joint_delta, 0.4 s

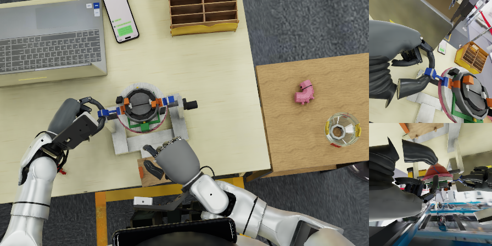R joints -12 -13 63 -86 77 -21 26, 284 32 190, 54 61 -58, 75 -2 66, 29, tips 68 93 119, 66 122 143, 46 91 76, 21 106 83, 1 113 79. L joints -11 5 -13 -78 -30 -18 -10, 398 130 193, 5 -85 -52, -100 -7 1, 13, tips 58 -114 89, 56 -132 122, 32 -104 59, 13 -114 66, -8 -116 61. Camera 140 -43 1233, 20 -2 -98, -12 -99 0

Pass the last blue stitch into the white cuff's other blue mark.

R500500500500500500500503t500500500i500499500m500500500 L496490510560530519424487t500500500i500500500
